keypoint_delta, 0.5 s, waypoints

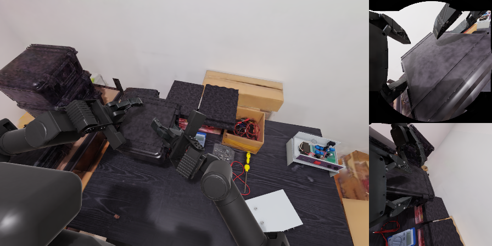R -80 557 406, -42 40 82, 78 62 10, 80. L -208 554 470, 39 66 64, -75 63 -19, 108. Camera 861, 0 81 59, 100 0 0

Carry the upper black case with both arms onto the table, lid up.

R542530380550498535539496500 L591527435545501490548497431
